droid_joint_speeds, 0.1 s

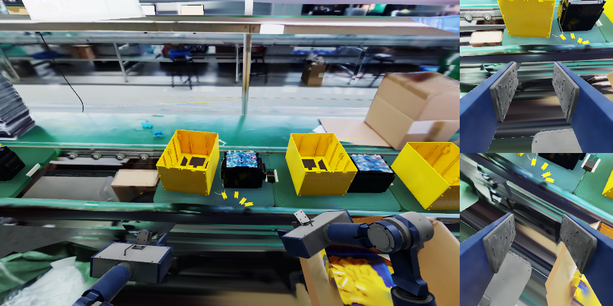R joints -91 87 82 -134 14 98 -13, 458 -177 254, 51 29 -81, 49 -87 0, 49. L joints -53 -109 145 -135 58 68 -15, 435 211 250, 76 -7 -65, -9 -100 0, 38. Torso joints 646. Base. Camera 115 0 854, 76 0 -65, 0 -100 0

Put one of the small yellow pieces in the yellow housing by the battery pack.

[0.00, 0.00, 0.00, 0.00, 0.00, 0.00, 0.00, 0.44, 0.00, 0.00, 0.00, 0.00, 0.00, 0.00, 0.00, 0.58, 0.000, 0.052, -0.011, 0.00]
